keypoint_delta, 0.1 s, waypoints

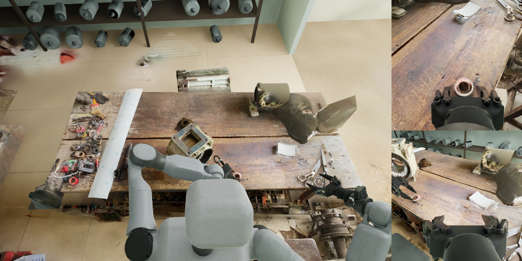R 560 1089 409, -41 60 68, 85 -1 53, 89. L 205 1250 494, 52 79 32, 52 0 -85, 59. Camera 1285, -2 84 55, 100 3 0

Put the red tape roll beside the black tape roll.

L467408496503500497499499505
